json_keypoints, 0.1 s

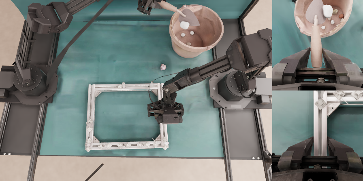R -166 -138 22, -52 -2 -85, -4 100 0, 30. L 290 -110 254, 10 -65 -75, -81 39 -44, 27. Camera -302 -6 895, 31 -1 -95, 2 -100 1
{"right": {"points": [-103.1, -135.6, 124.7, -164.8, -163.1, 22.3, -166.9, -113.1, 22.4]}, "left": {"points": [277.7, -32.2, 344.4, 271.0, -100.9, 243.4, 308.6, -119.1, 264.1]}}

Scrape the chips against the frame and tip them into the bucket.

{"right": {"points": [-103.2, -135.4, 124.5, -165.6, -148.0, 22.3, -166.5, -128.0, 22.4]}, "left": {"points": [290.2, -43.0, 334.7, 293.6, -116.1, 237.8, 317.6, -133.5, 258.6]}}
